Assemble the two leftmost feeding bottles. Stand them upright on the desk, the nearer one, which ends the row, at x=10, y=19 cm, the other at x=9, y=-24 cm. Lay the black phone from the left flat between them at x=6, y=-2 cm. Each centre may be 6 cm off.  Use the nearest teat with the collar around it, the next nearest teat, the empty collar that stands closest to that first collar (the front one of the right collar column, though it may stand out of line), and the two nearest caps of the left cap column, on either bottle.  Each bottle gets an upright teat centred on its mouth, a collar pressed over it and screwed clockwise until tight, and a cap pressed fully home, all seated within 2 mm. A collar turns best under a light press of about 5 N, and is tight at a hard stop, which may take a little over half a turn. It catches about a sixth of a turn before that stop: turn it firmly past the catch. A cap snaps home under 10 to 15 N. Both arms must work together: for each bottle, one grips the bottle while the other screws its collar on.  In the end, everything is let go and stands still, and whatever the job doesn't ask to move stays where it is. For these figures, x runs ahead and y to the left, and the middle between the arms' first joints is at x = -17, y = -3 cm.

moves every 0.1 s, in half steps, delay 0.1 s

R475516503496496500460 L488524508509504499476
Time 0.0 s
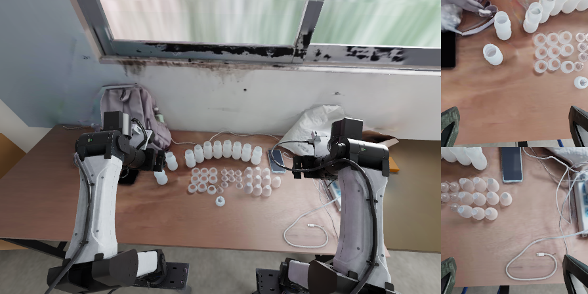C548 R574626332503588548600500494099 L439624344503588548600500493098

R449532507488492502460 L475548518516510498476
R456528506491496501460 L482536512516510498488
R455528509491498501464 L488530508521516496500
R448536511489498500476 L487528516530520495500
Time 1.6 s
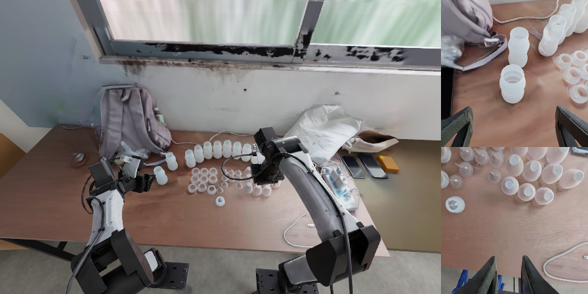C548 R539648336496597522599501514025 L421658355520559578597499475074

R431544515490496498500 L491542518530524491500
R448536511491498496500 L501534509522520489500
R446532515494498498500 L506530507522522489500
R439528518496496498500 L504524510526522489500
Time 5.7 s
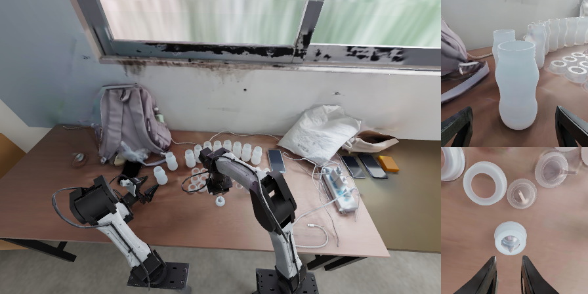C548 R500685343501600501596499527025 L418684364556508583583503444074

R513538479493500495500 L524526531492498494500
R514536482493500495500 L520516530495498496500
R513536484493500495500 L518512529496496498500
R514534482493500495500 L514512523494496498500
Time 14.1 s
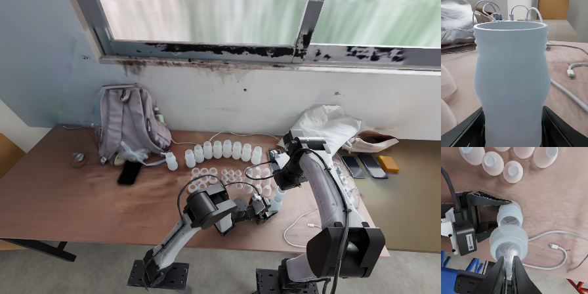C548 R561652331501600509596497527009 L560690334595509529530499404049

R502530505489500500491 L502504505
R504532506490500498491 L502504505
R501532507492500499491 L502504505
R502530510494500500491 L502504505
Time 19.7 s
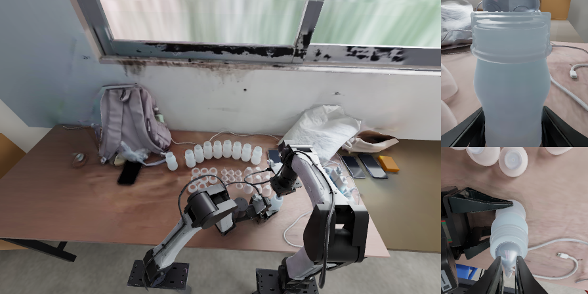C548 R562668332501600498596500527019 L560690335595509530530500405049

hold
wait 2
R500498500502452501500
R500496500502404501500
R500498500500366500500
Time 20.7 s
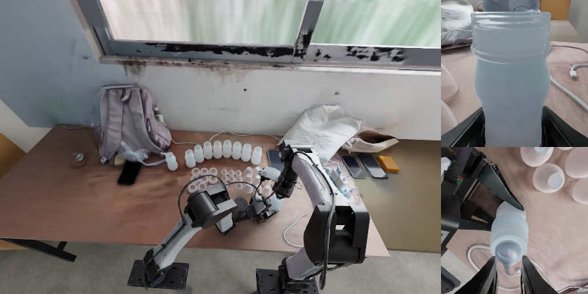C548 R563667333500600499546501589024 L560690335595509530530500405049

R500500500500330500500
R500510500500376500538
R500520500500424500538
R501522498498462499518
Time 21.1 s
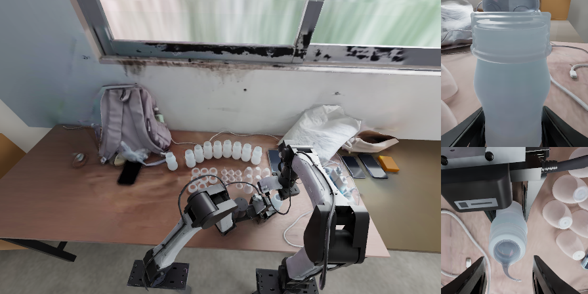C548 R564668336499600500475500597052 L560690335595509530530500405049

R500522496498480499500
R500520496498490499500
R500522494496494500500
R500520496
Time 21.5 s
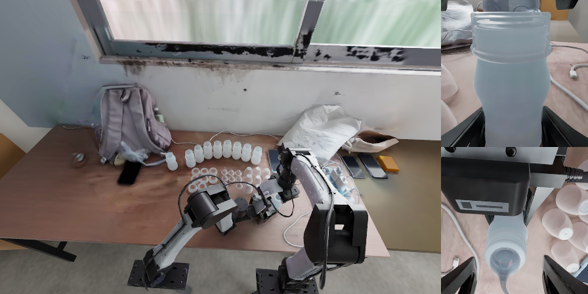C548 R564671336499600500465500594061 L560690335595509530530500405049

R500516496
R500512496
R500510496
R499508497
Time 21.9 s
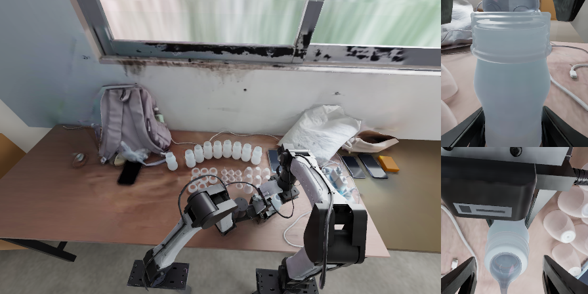C548 R563672336499600500464500593061 L560690335595509530530500405049

R499508497498500499495
R499508497498500499495
R502508496498500499490
R501504498498500499490
R500502500498500499490
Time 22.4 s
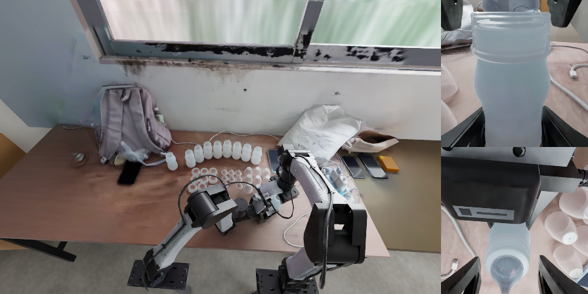C548 R563673336499600499464500593052 L560690335595509530530500405049

R500502500498500499490
R502502501500500500490
R502502501500500500490
R500502500500500500490
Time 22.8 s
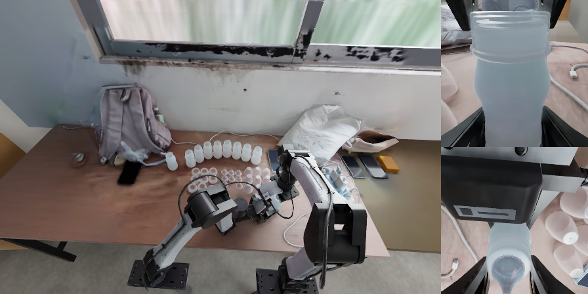C548 R564673336500600499464501593038 L560690335595509530530499405049

R500502500499500502490
R500502500499500502495
R498502499500500500495
R498508499500500500495
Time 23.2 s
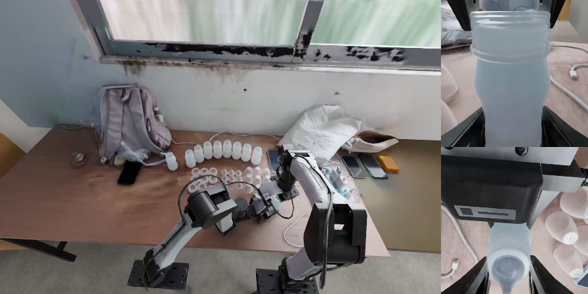C548 R564673336500600499464501593038 L560690335595509530530499405049

R498514499500500500505
R500512500499524502500
R501512498497548501500
R500512500497570501500
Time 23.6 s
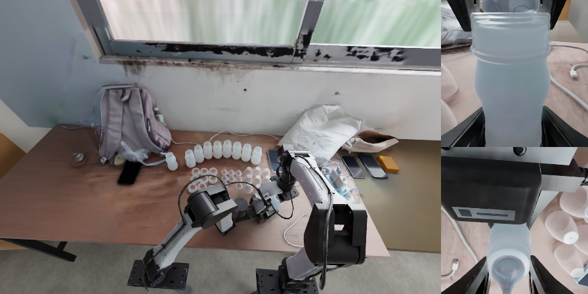C548 R564673335500600500467500594038 L560690335595509530530499405049

R498512499497580501500
R498512499497588501500
R498510499497592501500
R498510499497594501500
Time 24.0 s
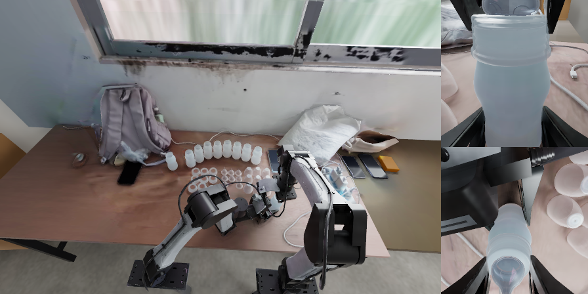C548 R564673335500600500501500600038 L560690335595509530531499405049

R500510500497592501500
R500510500497592501500
R500510500497592501500
R497510501497568501500
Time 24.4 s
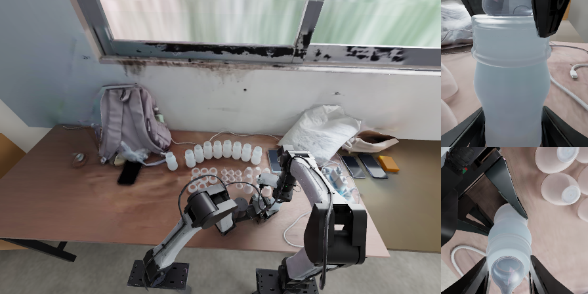C548 R564673333500600500541500591038 L560690335595509530531499405049

R497510501497546501500
R500510500497528501500
R500510500498518499500
R500510500498512499500
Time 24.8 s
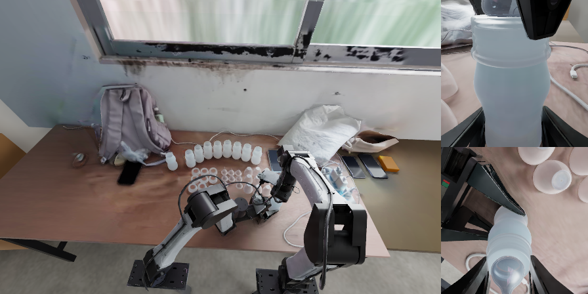C548 R563673333500600500559500581038 L560690335595509530531499405049

R500510500497510501500
R502510501498506499500
R500510500
R500510500
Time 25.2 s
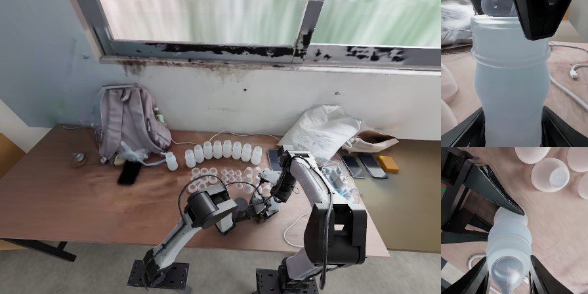C548 R563673333500600500562500578038 L560690335595509530531499405049

R500508500
R502508501
R502508501
R502508501
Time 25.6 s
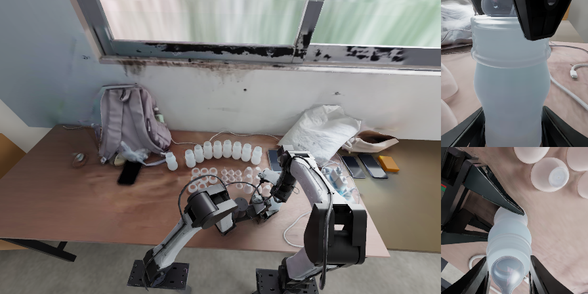C548 R563673333500600500563500578038 L560690335595509530531499405049

R502508501497538501500
R502508501497576501500
R500508500497606501500
R500508500497624501500
R500508500498596499500
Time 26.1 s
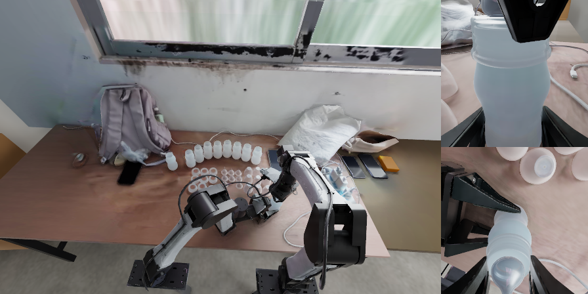C548 R563674332501600499583500556038 L560690335595509530531499405049

R500508500498564499500
R500506500498538499500
R501506498497524501500
R501506498497516501500
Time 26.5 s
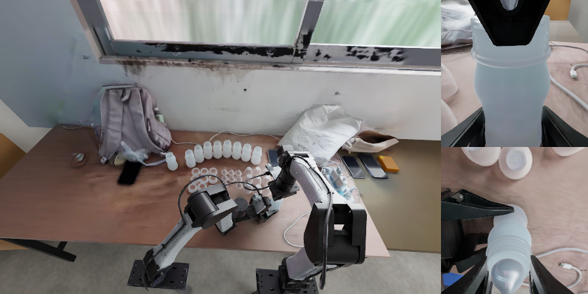C548 R562674332501600500596499529038 L560690335595509530530499405049

R501506498497510501500
R501506498498506499500
R499506497
R499506497
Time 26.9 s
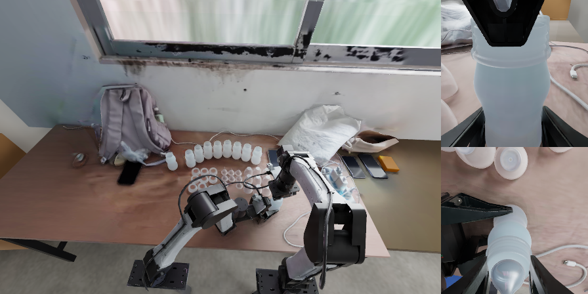C548 R562674332501600500597499524038 L560690335595509530530499405049

R502506496
R502506496
R499506497
R499506497
R499506497497498501514
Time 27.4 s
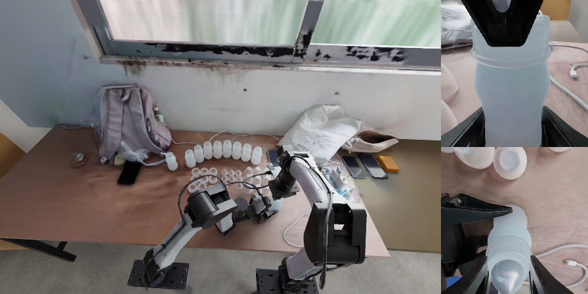C548 R562674332501600500597499523038 L560690335595509530530499405049

R502506496497500501514
R501502498497496501509
R501488503504494500500
R500486504504494500500
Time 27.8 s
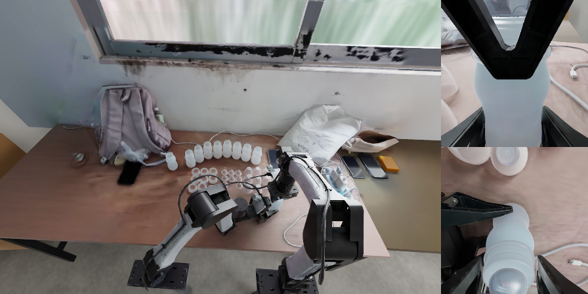C548 R562676331501600497598500521051 L560690335595509530530499405049

R500486504504494500500
R500458504504494500500
R500430504504496500500
R486410524511494500500
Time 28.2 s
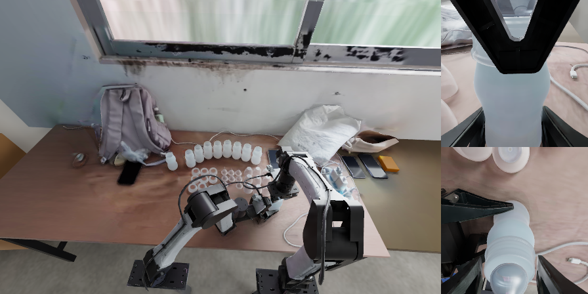C548 R562674331501600495598500522051 L560690335595509530530500405049

R471406540515492500500
R453442552511490500496
R440484557504490500500
R433520557496492500500
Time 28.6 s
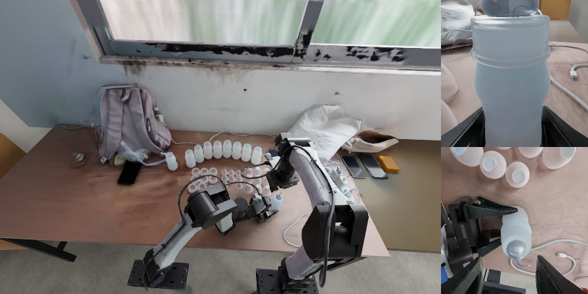C548 R557661337501600502596499528049 L560690335595508530530500405049

R454518537494496500500
R455514542498496499500
R447514550502496501500
R435522558500492500500
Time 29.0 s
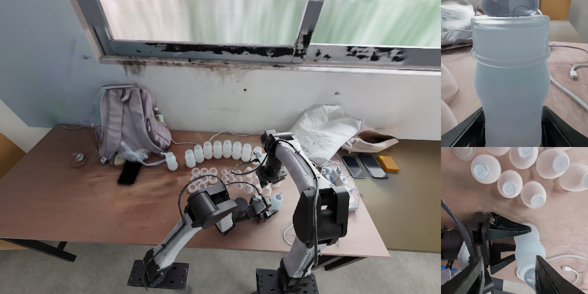C548 R549665343501600498594499533048 L560690335595508530530500405049

R452520543
R458532539502494501500
R462538539504492502500
R459544537502490501500
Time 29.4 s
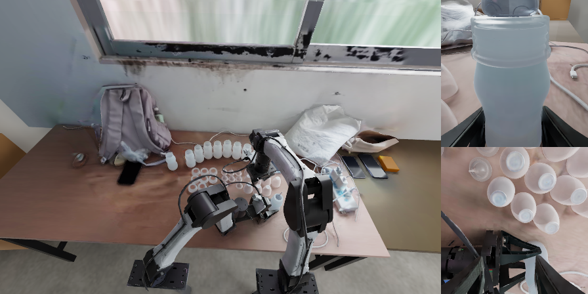C548 R542670350501600498593499538048 L560690335595508530530500405049

R464544529500490500500
R473528523500492500500
R480522518500494500500
R482522517502492501500
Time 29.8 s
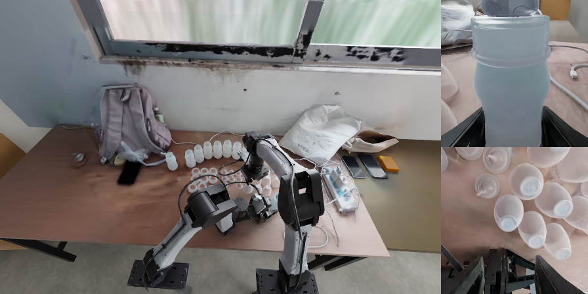C548 R538676353501600498591500541048 L560690335595508530530500405049

R484524517502492501500
R485524509500492500500
R487528505498494499500
R488530504496494498500
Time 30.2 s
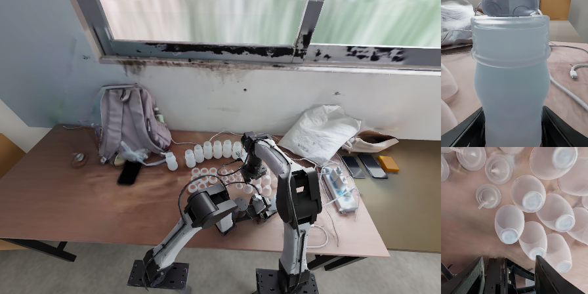C548 R536678356501600500590499543048 L560690335595508530530500405049

R490532498494494498500
R491536496494494498500
R492530494494494498500
R494524493494496500500
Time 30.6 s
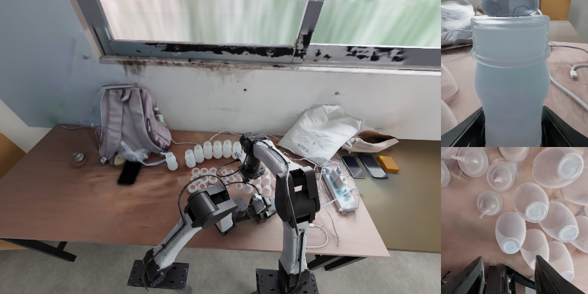C548 R535680357501600501589499545048 L560690335595508530530500405049

R494520493494496500500
R494518493494498500500
R496520494
R496518494
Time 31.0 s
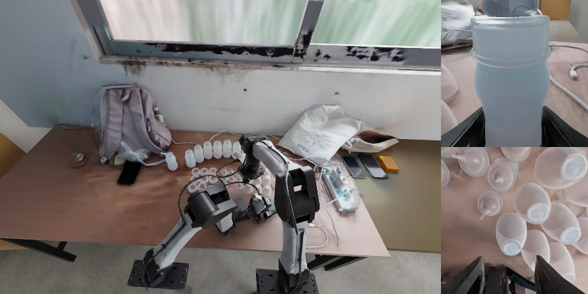C548 R535681357501600501589499546048 L560690335595508530530500405049

R496514494
R496508494
R497504497
hold
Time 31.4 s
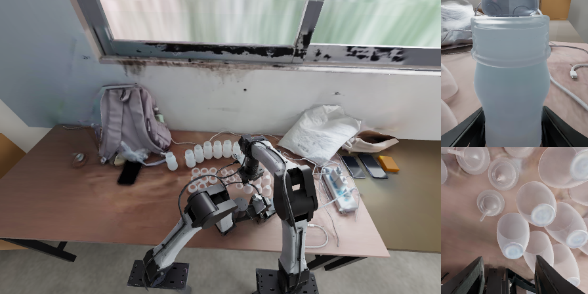C548 R535683356501600499589500546048 L560690335595508530530500405049

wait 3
R501516503
R504526506
R505528504
R506526502
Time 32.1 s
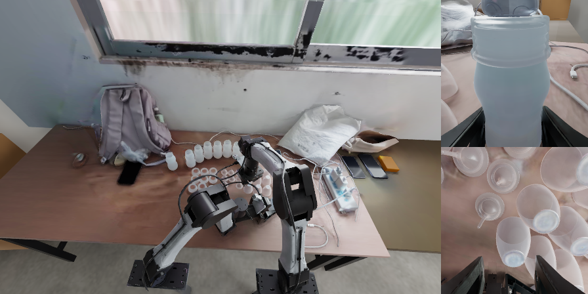C548 R535686357501600498589500546048 L560690335595508530530500405049

R506520502
R506518502
R506516502
R506512502
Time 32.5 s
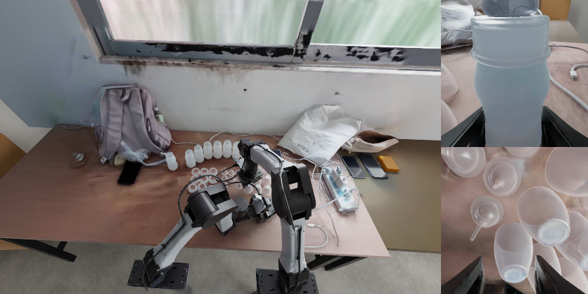C548 R535689357501600498588500547048 L560690335595508530530500405049

R506512500
R504514502
R506512502
R506506502
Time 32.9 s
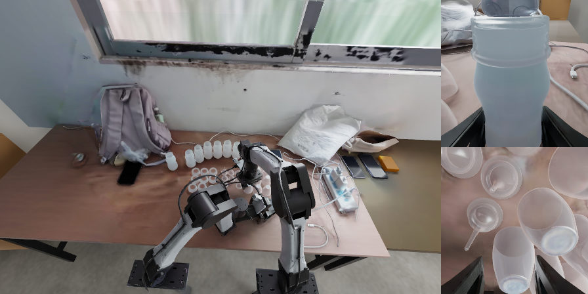C548 R535692357501600498588500547048 L560690335595508530530500405049

R506502502
R505498504
R505500504
R505498504
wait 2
R499500502502500501495
R499500502502500501495
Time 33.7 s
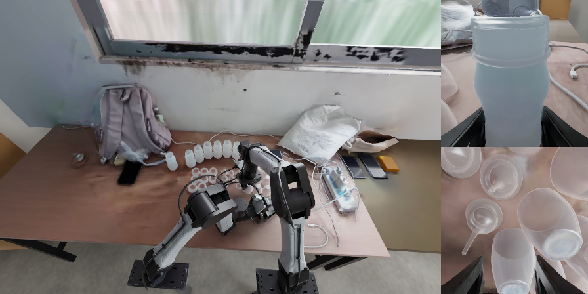C548 R535692357501600498588500547047 L560690335595508530530500405049

R501498498500500500490
R502498496500500500490
R501498498500500500490
R501498498500500500490
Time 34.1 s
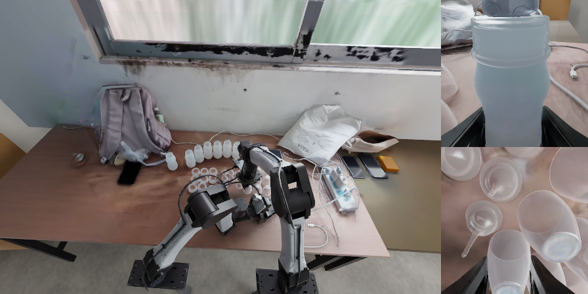C548 R535692357501600499588500547039 L560690335595508530530500405049

R501498498500500500495
R501498498500500500495
R501476498500500500495
R501456498500500500505
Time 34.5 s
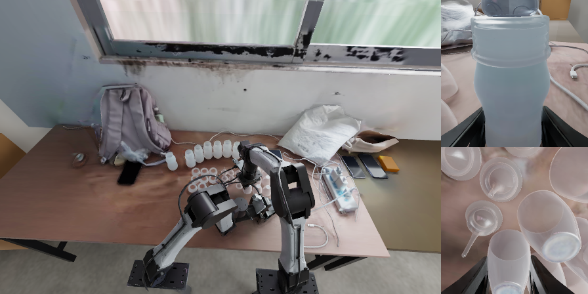C548 R535692357501600499588500547038 L560690335595508530530500405049

R501416503502502501500
R496380520510504502500
R504354521520506504500
R515346511524510505500
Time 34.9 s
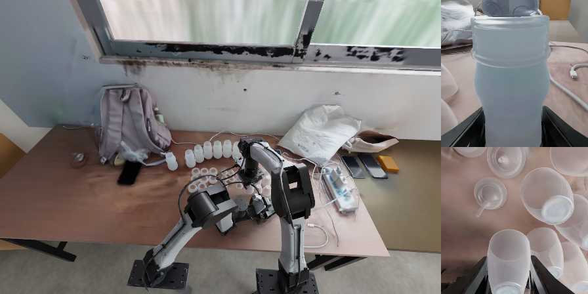C548 R536684354503600491588501547039 L560690335595508530530500405049

R534346490527512507500
R547352481534514507500
R561368462534516506500
R569386444533516505500
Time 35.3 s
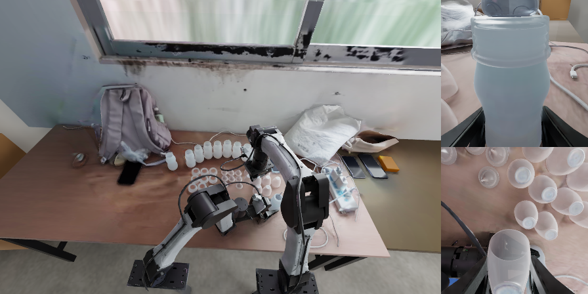C548 R542664351500600502591499542039 L560690335595508530530500405049

R571426434519516501500
R568458435507514499500
R562480439501512498500
R558498444494510498500
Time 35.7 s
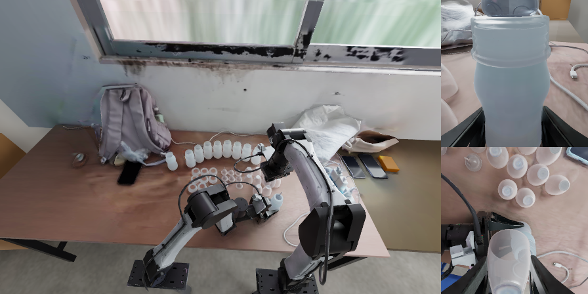C548 R553653341500599510595497532039 L560690335595508530530500405049

R552502448494508498500
R534498464
R517510479496500498500
R506518490496498498500
